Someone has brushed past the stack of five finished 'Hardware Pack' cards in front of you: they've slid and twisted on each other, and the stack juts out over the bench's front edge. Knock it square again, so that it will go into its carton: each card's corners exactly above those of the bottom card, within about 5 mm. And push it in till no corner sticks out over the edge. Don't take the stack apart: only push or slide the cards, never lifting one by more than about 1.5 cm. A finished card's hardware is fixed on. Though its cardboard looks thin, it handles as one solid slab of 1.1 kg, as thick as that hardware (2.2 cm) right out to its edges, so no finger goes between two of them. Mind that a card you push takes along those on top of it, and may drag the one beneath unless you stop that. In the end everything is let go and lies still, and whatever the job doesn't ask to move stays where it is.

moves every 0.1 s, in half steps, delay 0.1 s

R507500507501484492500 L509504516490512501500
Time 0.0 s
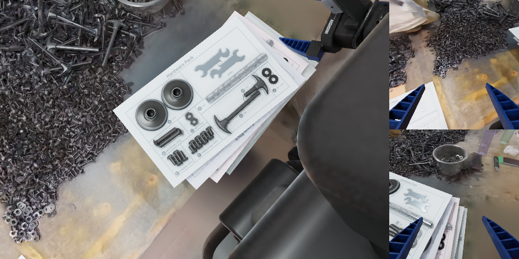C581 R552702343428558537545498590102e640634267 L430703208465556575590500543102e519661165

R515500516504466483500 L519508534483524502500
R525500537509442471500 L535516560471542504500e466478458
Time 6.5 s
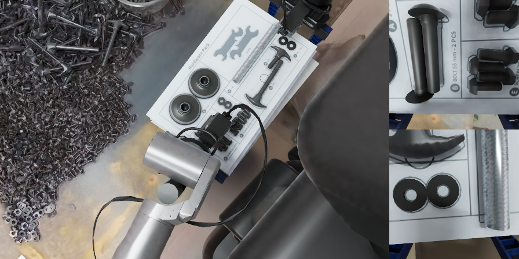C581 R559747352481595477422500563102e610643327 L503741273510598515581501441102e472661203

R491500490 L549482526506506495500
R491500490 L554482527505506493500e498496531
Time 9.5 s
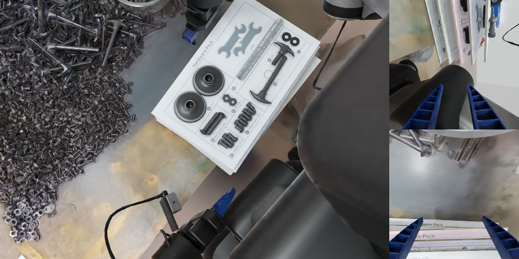C581 R508737353502600499556500583102e560639333 L523739251561536570529407522040e493661166

hold
hold
hold
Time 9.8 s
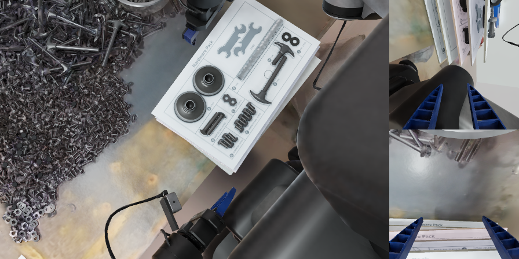C581 R508737353502600499556500583102e560639333 L523739251561535571529407521040e493661166

hold
R513502491500492500500
R525504480499486499500
R538508477499486496500
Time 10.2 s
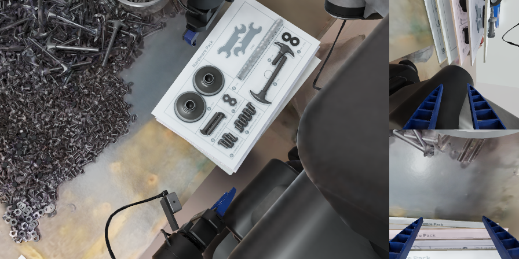C581 R508737352501600499553500585102e562639333 L523739251561535571529407521040e493661166

R540508478499488496500
R545510481499502496500
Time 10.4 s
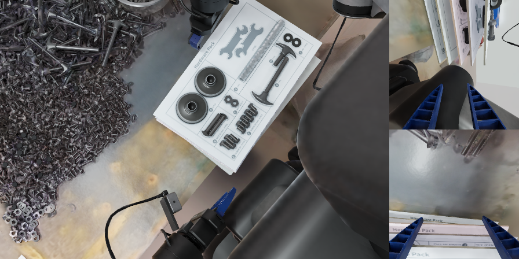C581 R510737351501600499550500587102e565640334 L523739251561535571529407521040e493661166

R549510489499516496500e537492515
R553510490498520494500e536488516
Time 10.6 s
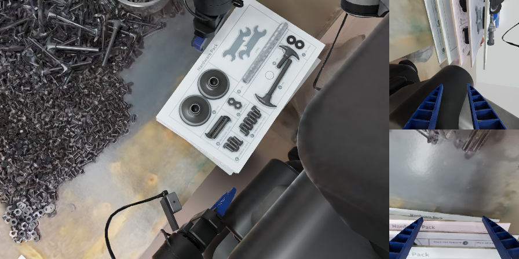C581 R512737350499600499552501585102e568640335 L523739251561535571529407521040e493661166

R559510491498518491500
R556512488498516491500
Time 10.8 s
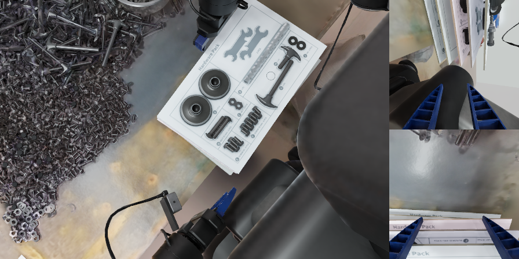C581 R514736349499600499558501582103e571639336 L523739251561535571529407521040e493661166

R552514483496514493500
R545512481496508493500
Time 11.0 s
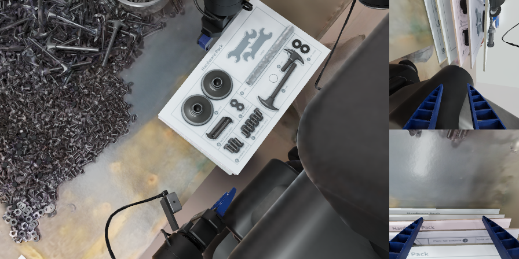C581 R517736349499600500562501579102e574639337 L523739251561535571529407521040e493661166

R544512480496506493500
R512502505498504494500e491486508
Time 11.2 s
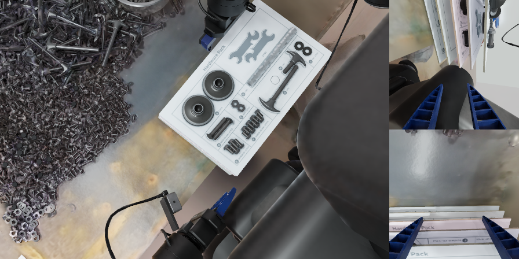C581 R518736349499600500563501578102e575638337 L523739251561535571529407521040e493661166

R481490530499502496500e458480507
R488436538
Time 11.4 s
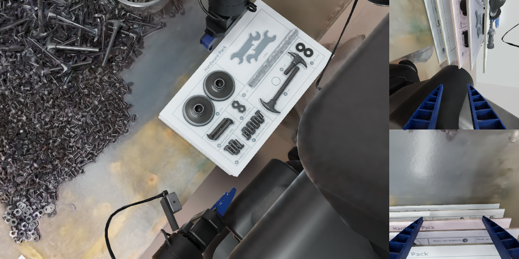C581 R519736350501600499564501577102e575637338 L523739251561535571529407521040e493661166

R498384528
R548382518504500504500
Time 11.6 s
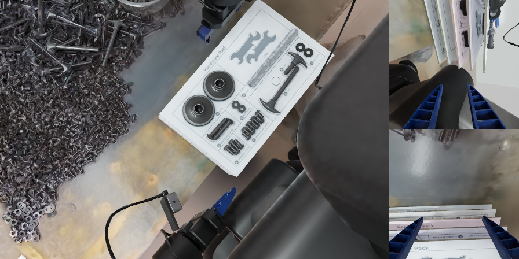C581 R518729352502600498564500577102e574633340 L523739251561535571529407521040e493661166

R583402506505500506500
R625442491505500503500e635416519
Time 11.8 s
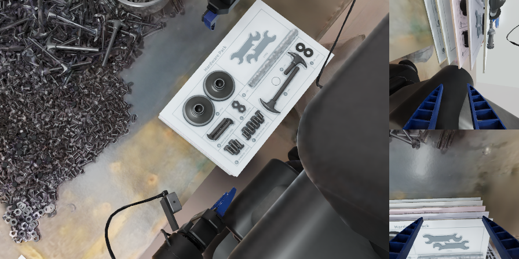C581 R522717354499600500564500577102e583626344 L523739251561535571529407521040e493661166

R634464480505502506500e636408502
R649486469505500503500
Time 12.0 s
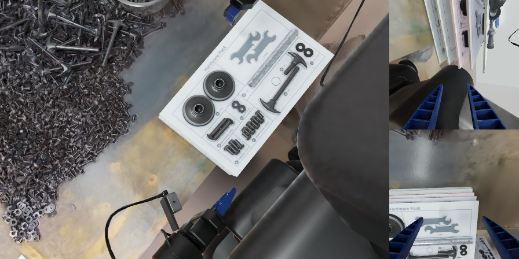C581 R534711353496600503565501576102e596618346 L523739251561535571529407521040e493661166

R648494465505500503500
R648504462504502502500
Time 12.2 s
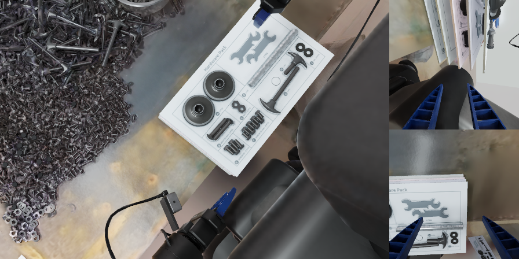C581 R547710351493600505565501576102e608609344 L523739251561535571529407521040e493661166

R650510458504502502500
R649520451504502502500 L508502506
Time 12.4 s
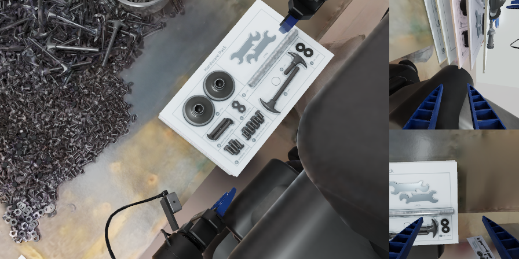C581 R560710348490599508565500576102e617598341 L523739251561535571529407521040e493661166

R649526445501502501500 L518504514
R641546439501502501500 L531506526
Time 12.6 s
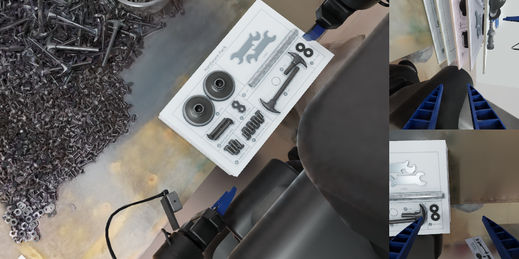C581 R573712344487599511565500576102e621589337 L524739252561535571529407521040e494661167

R634562437501504501500 L538506533500498500500
R593596445503506503500e612606403 L541504541
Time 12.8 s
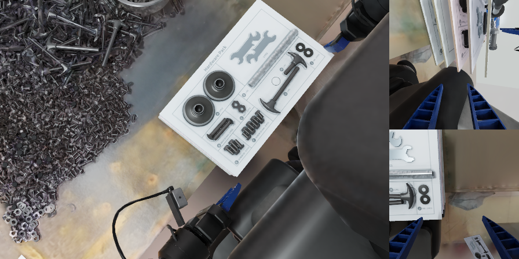C581 R584716340487599510564501577102e624587335 L527740255561535571529407522040e495662168

R572628452507508505500e621656374 L541504541
R557632468506514500500e587660381 L532502533
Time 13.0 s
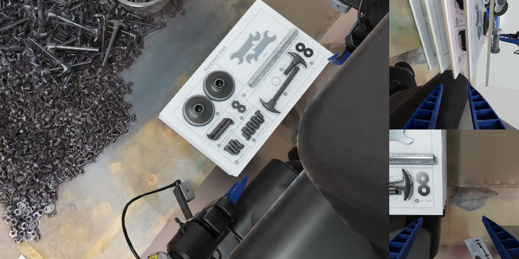C581 R588725336484598511562501579102e631597328 L531740259560535572528407522040e497664170

R514612477500514497500 L521500527
R473572497 L511502512
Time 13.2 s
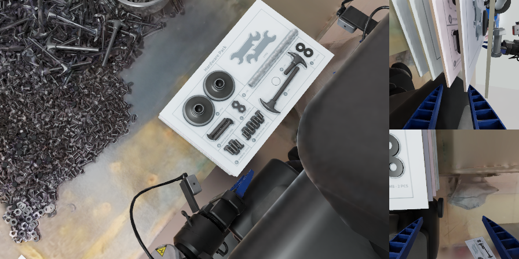C581 R594738332486598513566500575102e639612318 L534740262560535572528407522040e498665171

R473550500 L504500504
R487524501
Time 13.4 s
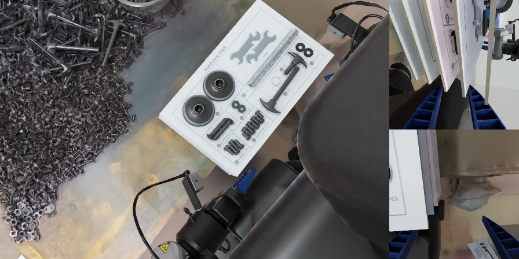C581 R591745332485598513567500575102e638620315 L535740263560535572528407522040e499665172

R496508498
hold
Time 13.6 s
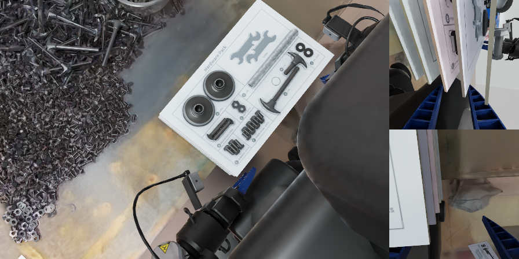C581 R590747332485598513567500575102e638623315 L535740263560535572528407522040e499665172

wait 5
R490502509 L489502512501486499500
R481504517 L482502524501470499500
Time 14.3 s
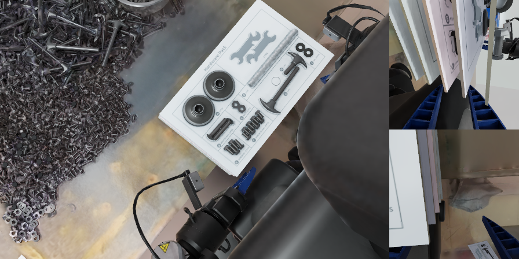C581 R590747332486598513567500575102e637623315 L534740264559535572528407522040e499665172

R472500522 L482502524500470497500
R473494521 L483498517502480496500
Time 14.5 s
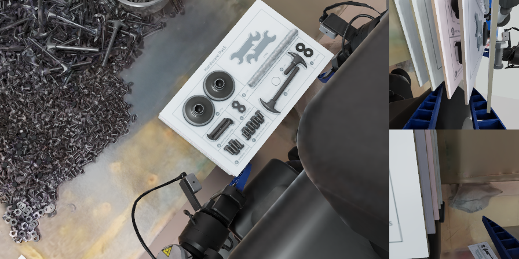C581 R588747334486598513567500574102e636624316 L532741266552535578526407524040e503665171

R475494520 L481498517501488499500
R476494518 L482498513500490500500
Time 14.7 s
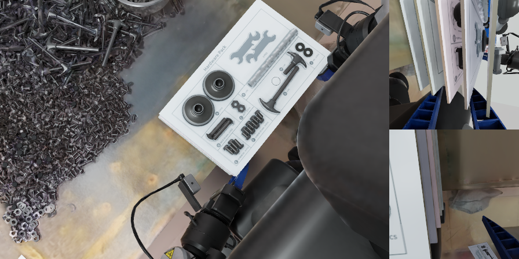C581 R586747335486598513567500574102e635625318 L531741268548534581524406525040e505665171

R472492522 L482498513500492500500
R469490525 L482498513
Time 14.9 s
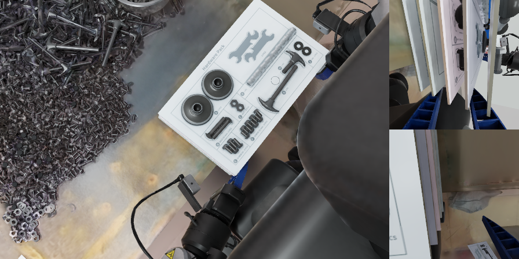C581 R585747336488598512567499575102e634625319 L531741268547534582523406526040e506665171

R466490528502498506500 L478498517
R467490526502496506500 L478498517
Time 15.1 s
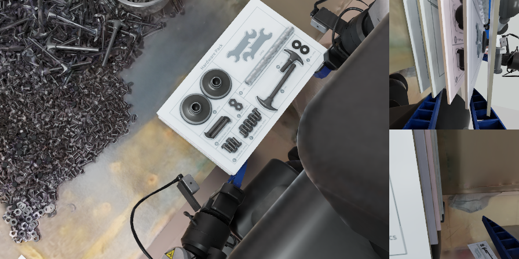C581 R584747337488599512567499575102e633625319 L530741269546534582523406526040e506665171

R467490526502496506500 L475498520501494501500
R464490529504498507500 L470496524501494501500
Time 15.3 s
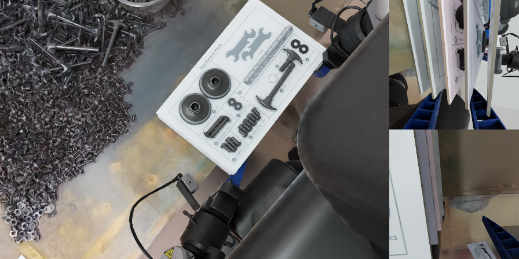C581 R584747337488599511565500576102e632625320 L530741269547534582522406526040e505666172

R461488532505500506500 L464496526501494501500
R457488533505500506500 L463496528501494501500
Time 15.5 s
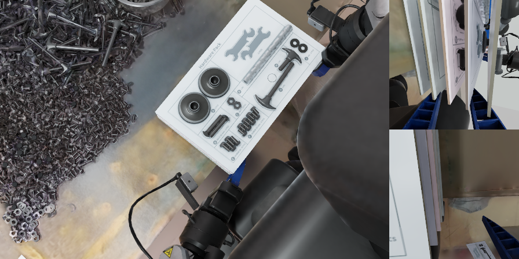C581 R583747338488599511565499576102e632625321 L529741270546534582522406526040e505666172

R457490533504500507500 L464496526501494501500
R456490531504500507500 L464496526501494501500
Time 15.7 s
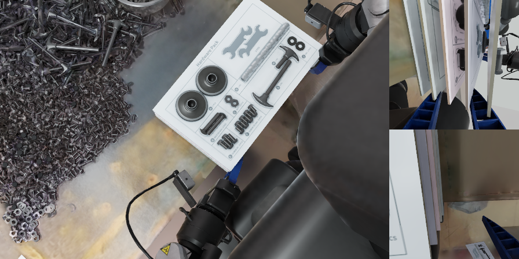C581 R582747339489599511565499576102e631626322 L528741271546534582522406526040e504666173

R456488531505500509500 L464496526503494503500
R456488531505500509500 L463496525503494503500
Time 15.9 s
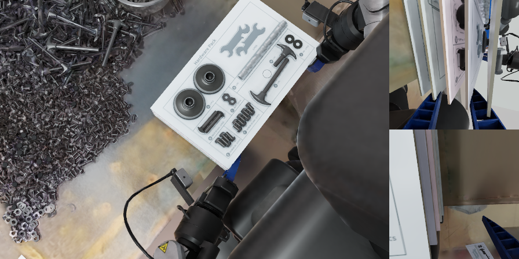C581 R580747341489599511565499576102e630627323 L526741272546534582522406526040e503666174

R457490530504500507500 L463494525501494501500
R456490531504500507500 L463494528501494501500
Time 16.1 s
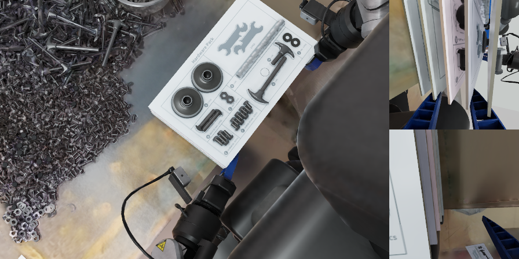C581 R579747342489599511565499576102e629627323 L525741273546534582522406526040e503667175

R456488531504500507500 L464494526503494503500
R456488531504500507500 L465494523503494503500
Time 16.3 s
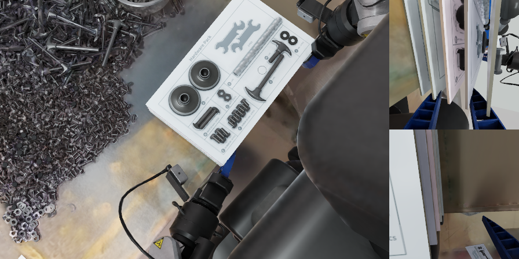C581 R578747343489599511565499576102e628628324 L524741274546534582522406526039e502667175

R450488534505500509500 L460494527503492503500
R500500500500500500500 L500500500500500500500
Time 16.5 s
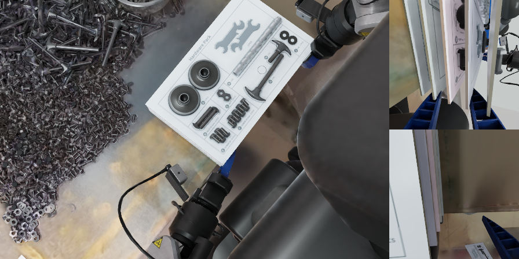C581 R578747343490599510564499577102e628628324 L524741274547533582521406526039e501667176

hold
R482496510
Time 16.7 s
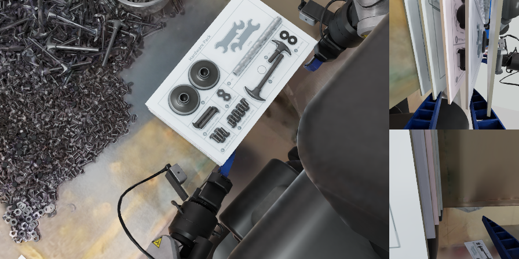C581 R580747341492599509564498577102e628628324 L524741274547533582521406526039e501667176

R478496514502500506500
R487496509
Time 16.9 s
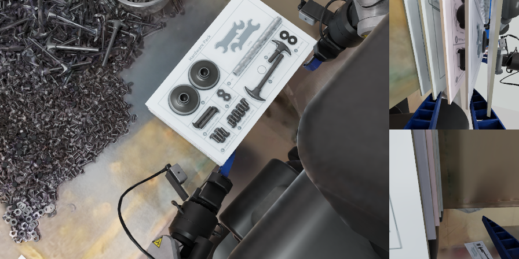C581 R579747342490599510564499577102e628628324 L524741274547534582522406526039e501667176

hold
hold
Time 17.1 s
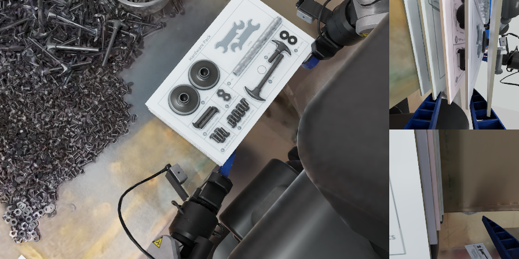C581 R578747342490599510564499577102e628628324 L524741274546534582522406526039e501667176

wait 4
R497498505504502504500 L497498503501498501500
R495498510508504512500 L498496507504494504500
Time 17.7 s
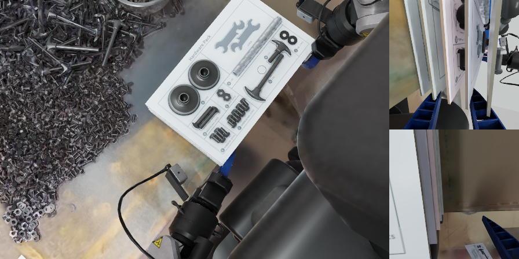C581 R578747343489599510564499577102e628628324 L524741274546533582522406526040e502667176

R494498508505504509500 L492494509503496503500
R491494511 L488494513
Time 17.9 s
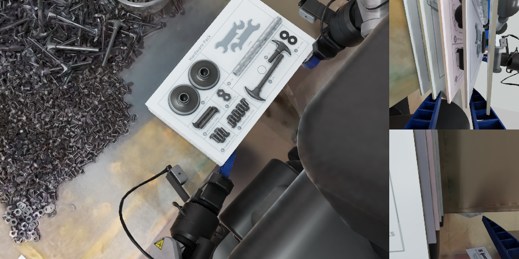C581 R578747343486598512565500576102e629627323 L524741274545533583522406526040e502667175

R485494513 L483492517
R481492514 L480492520
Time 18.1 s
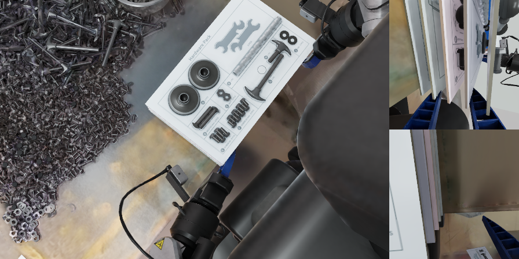C581 R578747343486598512565500576102e630627323 L524741274545534583522406526040e502667175

R479492516 L478490520
R478492517 L476490521
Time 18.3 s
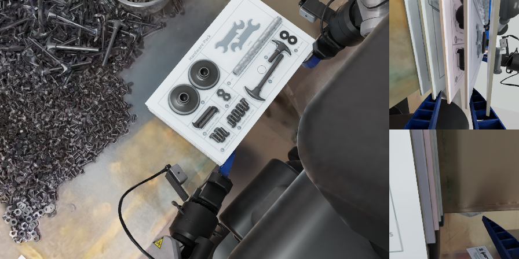C581 R578747343487598512566499576102e629627323 L523741274546534582522406526040e502667176

R476492518 L476490521
R475492517 L475490523
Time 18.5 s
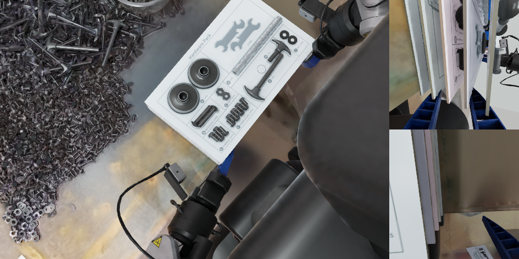C581 R578747343488599512565499576102e629627323 L523740275546534582522406526040e501667176

R473492518504502504500 L473492521
R473492518504502504500 L473492521503500503500
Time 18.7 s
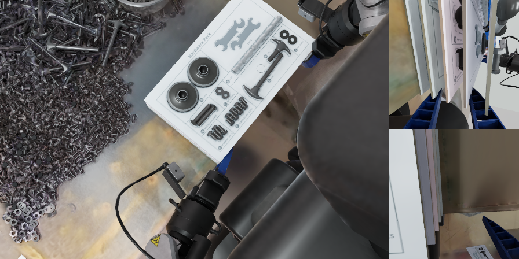C581 R578747343488599511566499575102e629627323 L522740275546534582522406526040e500667176

R472492520504502507500 L472492522
R470492521504502507500 L469490525
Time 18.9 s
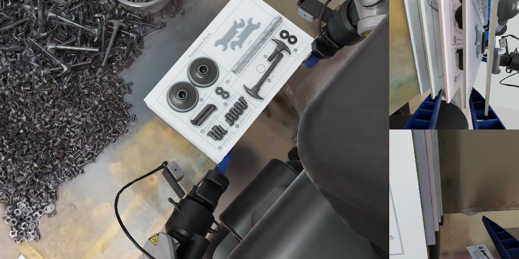C581 R578747343489599511566499575102e629628323 L522740275547534581522406526040e500667177

R468490521504502507500 L464490526503496503500
R466490522504502507500 L463490528504496504500
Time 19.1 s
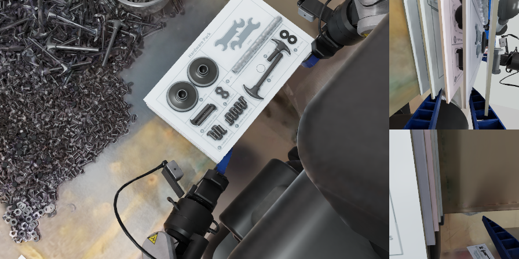C581 R577747343488599511566499575102e628628323 L521740276548534581522406526040e499667177

R473492518502502506500 L470492521
R478494514 L478494517
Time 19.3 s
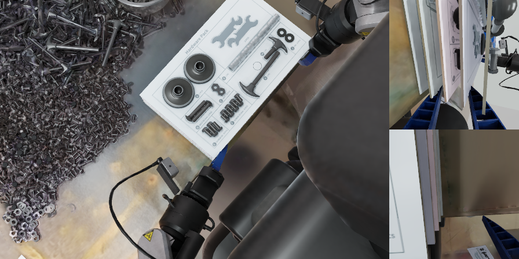C581 R576746344488599512567500575102e628628324 L519740277547534582523406526040e498667178

R478494514504500504500 L478494517
R478494514504502504500 L476494518
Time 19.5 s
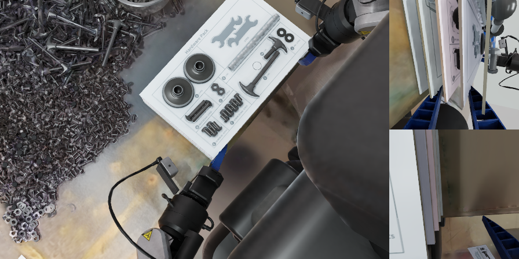C581 R576746344488599511567500574102e628628324 L519740277547534581523406525040e497667178

R478492514504502504500 L478494517
R478492514504500504500 L478494517
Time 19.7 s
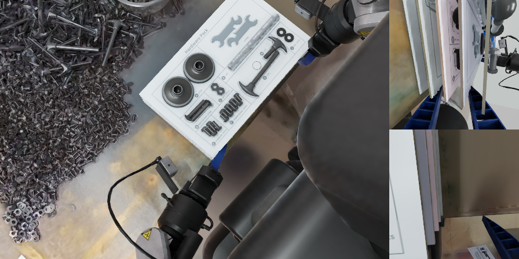C581 R576746344488599512567499574102e628628324 L518739278548534581523406525040e497667179

R479492513502500506500 L479494516
R479494513502500506500 L479494516
